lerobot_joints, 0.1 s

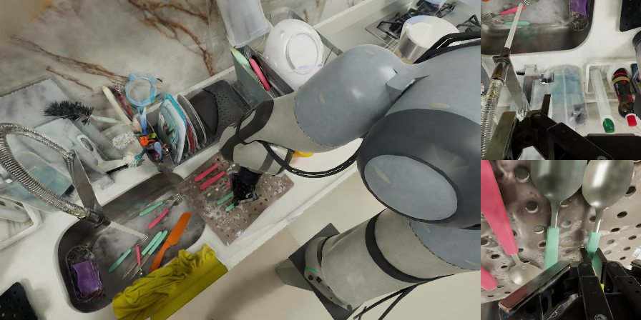R joints -7 6 13 -156 56 139 -133, 322 -165 229, -17 55 -82, -98 -3 19, 11. L joints 5 -63 5 -159 2 125 9, 346 352 594, 48 2 -88, 2 100 3, 87. Camera 131 -47 1014, 36 -26 -90, -58 -81 0
{"right_j1.pos": -6.8, "right_j2.pos": 5.8, "right_j3.pos": 13.2, "right_j4.pos": -155.9, "right_j5.pos": 56.3, "right_j6.pos": 138.6, "right_j7.pos": -132.5, "right_grip.pos": 12, "left_j1.pos": 4.6, "left_j2.pos": -63.3, "left_j3.pos": 5.5, "left_j4.pos": -158.7, "left_j5.pos": 1.9, "left_j6.pos": 124.7, "left_j7.pos": 9.0, "left_grip.pos": 99}

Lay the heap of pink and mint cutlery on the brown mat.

{"right_j1.pos": -6.3, "right_j2.pos": 5.8, "right_j3.pos": 12.7, "right_j4.pos": -156.0, "right_j5.pos": 56.3, "right_j6.pos": 138.6, "right_j7.pos": -132.4, "right_grip.pos": 0, "left_j1.pos": 4.6, "left_j2.pos": -63.3, "left_j3.pos": 5.5, "left_j4.pos": -158.7, "left_j5.pos": 1.9, "left_j6.pos": 124.7, "left_j7.pos": 9.0, "left_grip.pos": 100}
